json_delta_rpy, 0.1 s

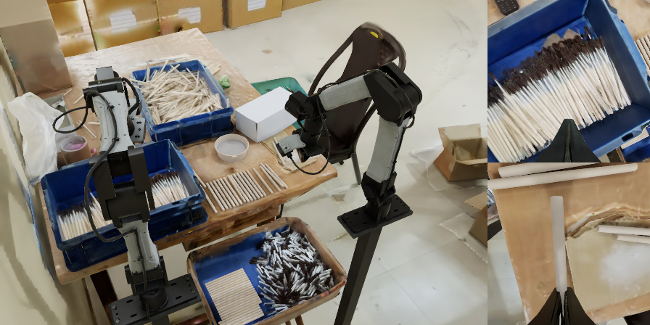R 277 -249 64, 15 4 -99, 99 -2 15, 5. L 314 268 271, 37 -17 -91, -43 -90 0, 0. Camera -587 363 981, 68 -31 -67, -42 -91 0

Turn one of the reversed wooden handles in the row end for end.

{"right": {"position": {"x": 1.7, "y": 8.1, "z": -0.4}, "rotation": {"roll": 0.2, "pitch": 0.5, "yaw": -4.1}, "grip": 0.00}}
